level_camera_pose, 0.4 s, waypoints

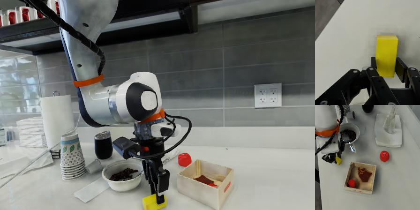R -20 304 429, 5 99 -11, -43 12 89, 30. Camera 333, -1 11 99, 100 7 0
R495576357505599489457512589030

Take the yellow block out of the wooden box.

R495577357505599489457512589045
